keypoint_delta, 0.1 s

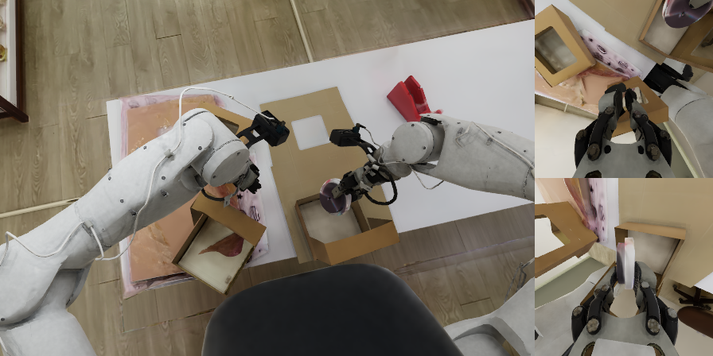R 174 829 224, -50 85 -16, 81 52 27, 27. L -36 724 224, 20 97 10, 68 -7 -73, 0. Camera 999, 0 95 30, 100 0 0

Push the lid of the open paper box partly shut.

R489505489509506503492495497 L502516505495502493496502493
